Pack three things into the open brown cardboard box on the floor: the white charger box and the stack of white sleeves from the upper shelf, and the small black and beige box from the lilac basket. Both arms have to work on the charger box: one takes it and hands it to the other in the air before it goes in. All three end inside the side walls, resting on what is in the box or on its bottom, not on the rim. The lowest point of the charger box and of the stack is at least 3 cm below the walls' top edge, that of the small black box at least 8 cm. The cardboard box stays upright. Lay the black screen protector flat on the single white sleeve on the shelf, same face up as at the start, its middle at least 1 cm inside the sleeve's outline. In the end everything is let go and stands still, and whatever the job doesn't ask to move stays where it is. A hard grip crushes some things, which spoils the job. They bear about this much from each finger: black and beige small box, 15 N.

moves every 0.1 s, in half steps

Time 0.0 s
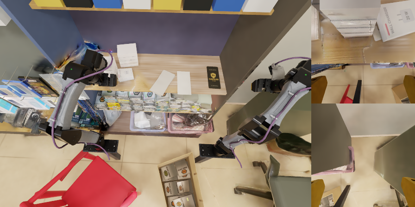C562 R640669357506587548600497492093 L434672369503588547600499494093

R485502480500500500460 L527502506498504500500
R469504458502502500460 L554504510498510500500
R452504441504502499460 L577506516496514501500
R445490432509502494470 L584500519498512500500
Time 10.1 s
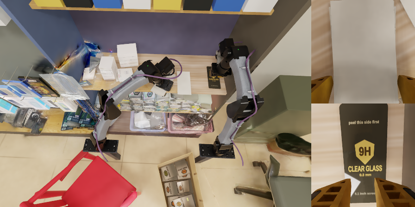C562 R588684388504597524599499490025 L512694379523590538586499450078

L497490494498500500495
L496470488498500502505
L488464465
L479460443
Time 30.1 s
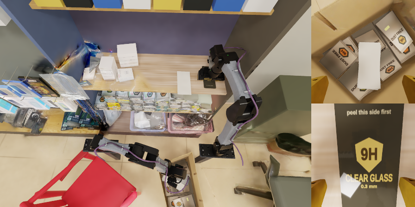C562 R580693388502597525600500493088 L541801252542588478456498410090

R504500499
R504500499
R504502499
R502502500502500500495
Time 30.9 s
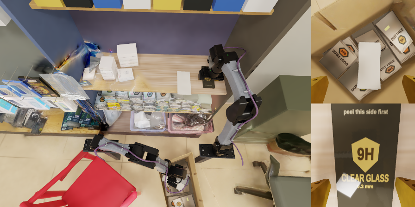C562 R580693388502597525600500493077 L541801252542588478456498410090

R501502496500500500492
R501502496500500500492
R499502496500500502492
R497502496500500502492
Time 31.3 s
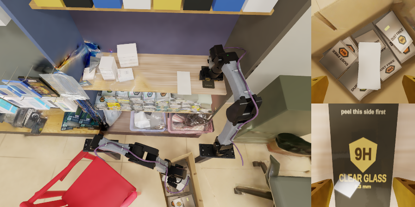C562 R581693388503597525600499493071 L541801252542588478456498410090

R497502496498500502495
R498502498498500502495
R485486494498500500506
R470470491
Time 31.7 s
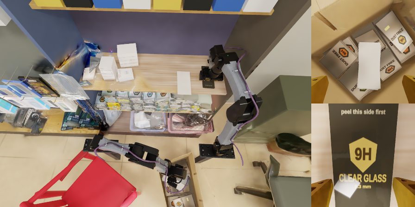C562 R580693388503597525600499493071 L541801252542588478456498410090

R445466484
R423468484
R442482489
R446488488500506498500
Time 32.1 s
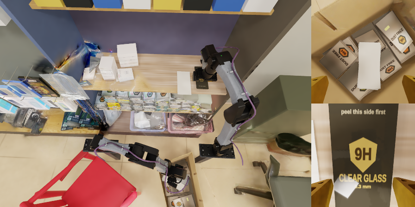C562 R568689384500597525600501497071 L541801252542588478456498410090

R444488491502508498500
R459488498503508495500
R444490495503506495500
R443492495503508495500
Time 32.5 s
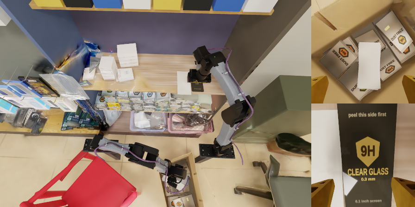C562 R560689381499597524600502496067 L541801252542588478456498410090

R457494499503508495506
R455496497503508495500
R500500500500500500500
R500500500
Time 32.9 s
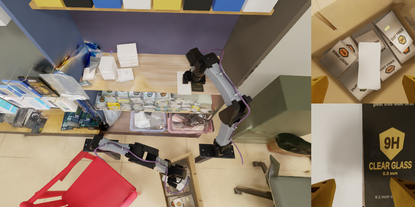C562 R553690379500597523600501496064 L541801252542588478456498410090

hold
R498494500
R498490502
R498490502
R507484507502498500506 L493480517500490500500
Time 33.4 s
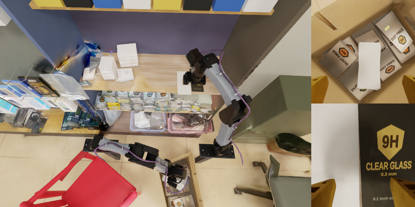C562 R554691379500598522600501496064 L541801252542588478456498410090

R516480514 L487460534502480502500
R523476519500496498506 L480440552504470501500
R528476524499498496506 L493406560506462497500
R528488522 L509382559505458491500
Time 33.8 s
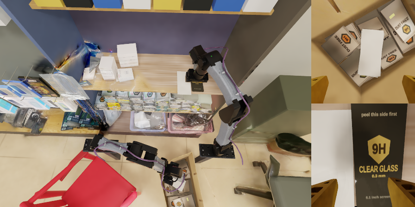C562 R557687382500597524600501496058 L534799258539591485464500407090

R525504518495496497506 L513378567504456489500
R525508516495496497500 L500392575505454493500
R525508520498496498506 L483408582506454499500
R519510519 L474414581506454501500
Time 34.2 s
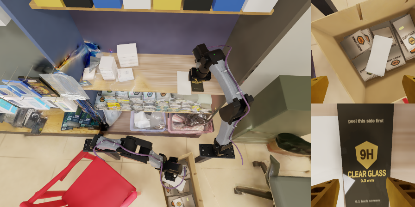C562 R561687383501597523600499496054 L534786266545589494480503402090

R513514518498496498506 L472412579508454501500
R506520513 L472410579508454501500
R502528510496498501506 L472408579508454499500
R500532510 L466412582508454501500
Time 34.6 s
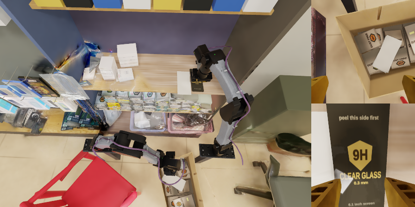C562 R563690383503598519600498497050 L531775275546589505497507400090

R497524517500498502506 L461414585508454501500
R503510520507498503500 L459416585508454501500
R510502523507498503506 L455418584508454501500
R517500520507500503500 L453418584508456501500
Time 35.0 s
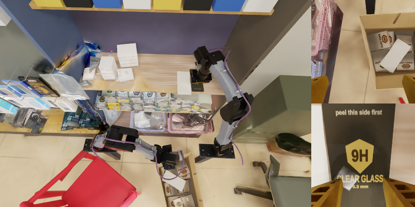C562 R564692383502598518600498498046 L527764284544588515515509402090

R525500518506500501506 L450420583508456501500
R529500516 L448420583510456500500
R530500513504498499506 L446422583510454500500
R530500511 L442424584510454500500
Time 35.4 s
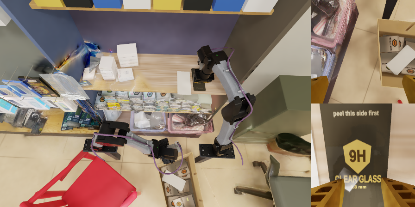C562 R567692384502598520600499497041 L524754294542587525531512406090

R528498510502498500506 L438424585510454500500
R519488507 L435424585511456502500
R511480506502498500506 L434424583511456502500
R501472506504498501540 L432426582511456502500
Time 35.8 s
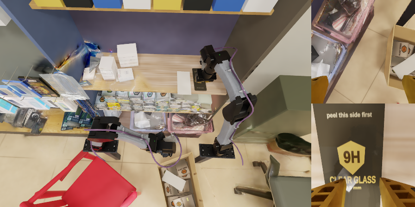C562 R570692385502598520600499497046 L519744304538586534547514413090

R493462507504498501540 L432426582511456502500
R489462508504498501533 L432424582512456500500
R486468504502498500512 L432420580512456498500
R490486502498500498507 L436416579512456498500
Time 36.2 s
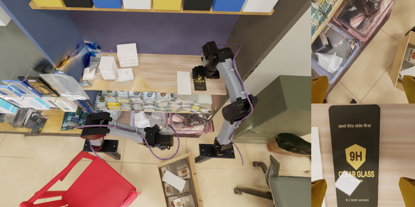C562 R570686386500597524600500497088 L512736313531585543561517423090

R492498501 L437412577512456496500
R494502503 L439410576512456496500
R497500505 L439408576514456496500
R497498507 L437408575514456496500
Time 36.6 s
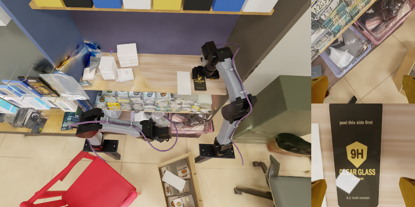C562 R569686385501597523600500498088 L506727323524583551574518435090

R495498507 L433408575514458496500
R497500505 L431408574514458496500
L426408572514458496500
L428408572514458496500
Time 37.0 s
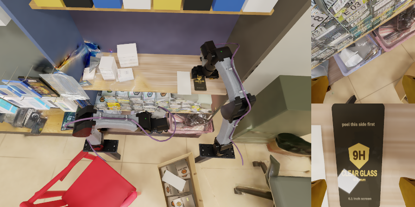C562 R568686386501597522600500498088 L500717333517581557585518450090

L426410570515458496500
L424410569516456498500
L422410567516456498500
L420410567516456498500
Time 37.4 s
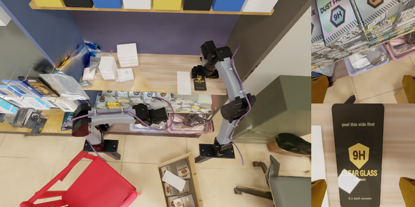C562 R568686386501597522600500498088 L494708343508578562592518466090

L416412568516458498500
L413412566514458498500
L413412564516458498500
L413414564516456498500
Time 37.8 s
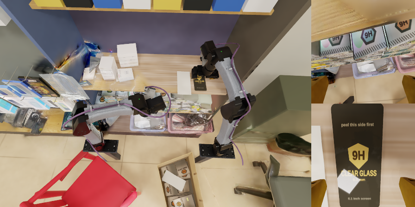C562 R569686386501597523600499497088 L487699353498576565597516484090

L411420563516456499500
L409426563514456502500
L411434563515456504500
L411446565513454506500
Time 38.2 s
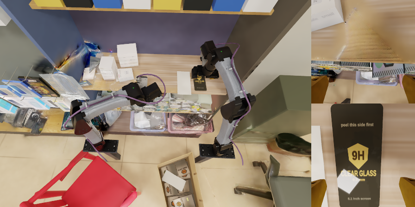C562 R569686386501597523600499497088 L478690364488573568599512505090

L415458564511454508500
L430470543510466511500
L433474537507468509500
L438476532507472509500
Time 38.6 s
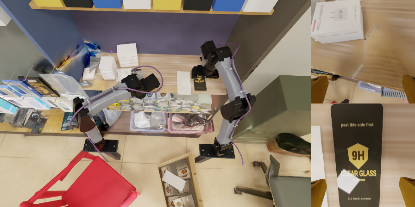C562 R569686386501597523600499497088 L472687372477571566597512520090

L439474538509470507500
L442478531509472509500
L447478523507476509500
L452478518507480509500
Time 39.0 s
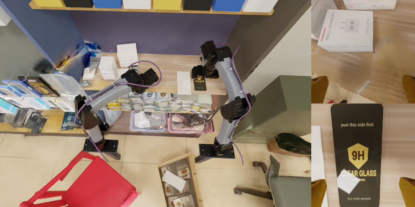C562 R569686386501597523600499497088 L468687378471570565595512530090

L454478515507482509500
L454480515507482509500
L455480513506482509500
L455480513506482509500
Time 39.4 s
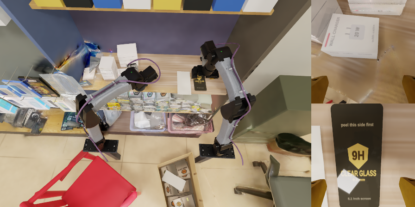C562 R569686386501597523600499497088 L466686381468570564593511534090

L457480513506482509500
L460480506506486509500
L464480502506488509500
L465482497506490509500
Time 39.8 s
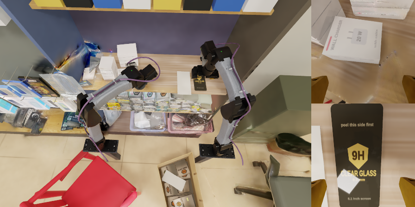C562 R569686386501597523600499497088 L465686382466569564592511537090

L465482497506490509500
L465482497506490509500
L465482497504492510500
L469484497503492508500
L479486497503494506500
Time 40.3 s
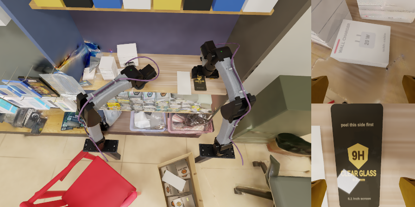C562 R569686386501597523600499497088 L462685382461567563590514540090

L489488496
L495490497
L500494498
L502496500
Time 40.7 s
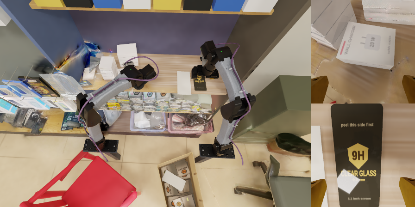C562 R569686386501597523600499497088 L460684382459566563590515542090

L502496500
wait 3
R499504504502500502500
R495510507507500503500
R495514507507500503500
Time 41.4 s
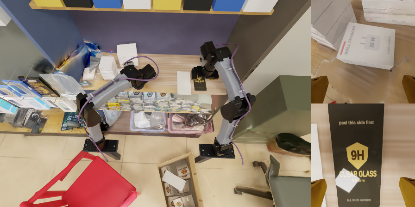C562 R569688385502598520600498497088 L460684382460566563590515542090

R494510511509500503500
R492494515513502506500
R492486513515502506500
R493490509509502505500
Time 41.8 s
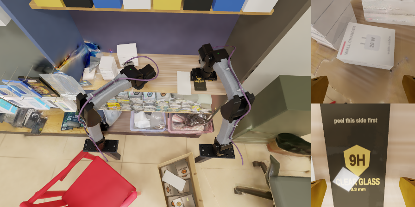C562 R569692386502598519600498497088 L460684382460566563590515542090

R495492507504502501500
R495494507
R495498507502500502500
R497504507
R497508507
R497512507
R497518507
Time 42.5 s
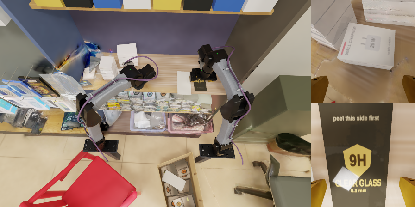C562 R568693386503598518600498498088 L460684382460566563590515542090

R497518509
R500500500500500500500
hold
hold
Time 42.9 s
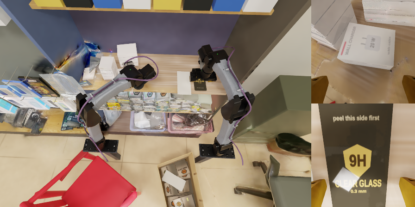C562 R568693386502598519600498498088 L460684382460566563590515542090

hold
R498502502
R500506502
R500506500500500500495
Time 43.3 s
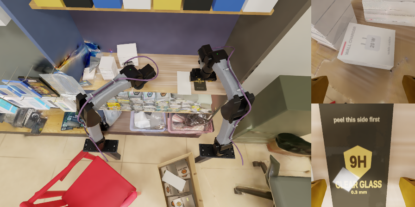C562 R568693386502598519600498498087 L460684382460566563590515542090

R500506500500500500495
R500506500500500500492
R500506500500500500492
R500506498500500500492
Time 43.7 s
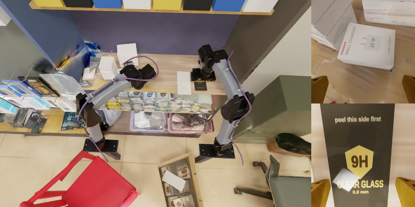C562 R568693386502598519600498498077 L460684382460566563590515542090

R502506498500500500492
R502506498500500500492
R504506497498500500492
R506506497498500498492
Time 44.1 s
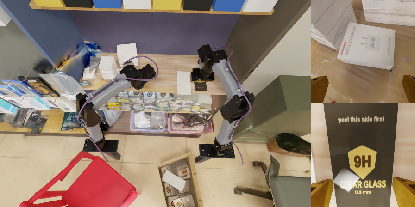C562 R567693386502598519600499498071 L460684382460566563590515542090

R505506495498500498495
R503506495498502498495
R503500495498502498506
R503494495
R506486497
R504476499
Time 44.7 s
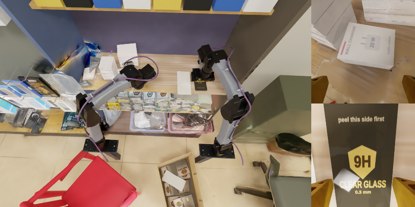C562 R568693386502598519600498498071 L460684382460566563590515542090

R504468499
R502462500
R503460495
R504462489
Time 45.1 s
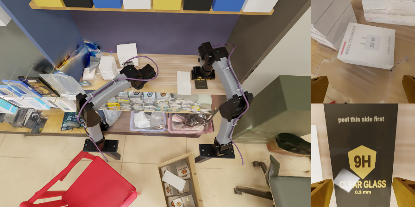C562 R567689387502598519600498498071 L460684382460566563590515542090

R504472489
R505480491
R503486495
R504486499
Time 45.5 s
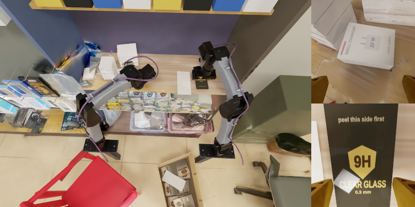C562 R568688385502598518600498498071 L460684382460566563590515542090

R502486502
R502486502
R502488502
R502492500
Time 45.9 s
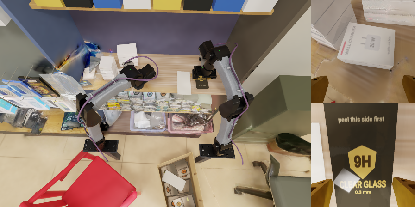C562 R568686385502598519600498498071 L460684382460566563590515542090

hold
hold
hold
hold
R485500496502500502500 L500500500500500500495
